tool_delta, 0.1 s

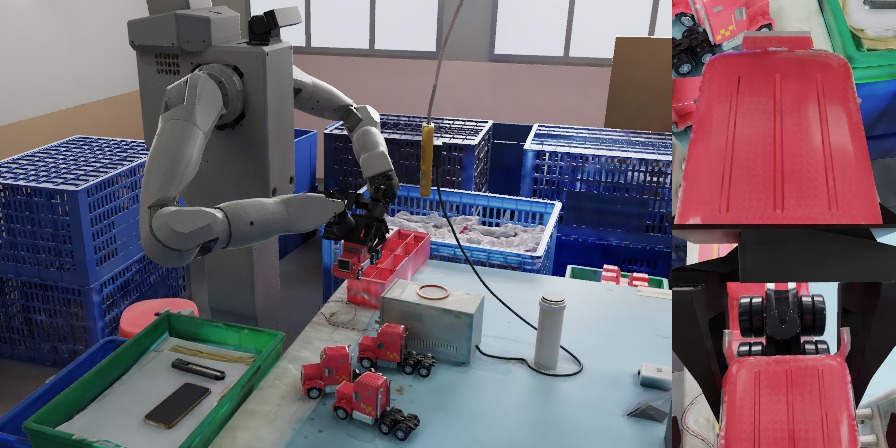R 53 695 1784, 35 67 66, 88 0 -47, 89. L 66 727 1803, -36 58 -73, -90 -1 44, 61. Camera 962, 0 34 94, 100 0 0

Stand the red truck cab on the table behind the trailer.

R499500473500499501501 L497501495499501500460
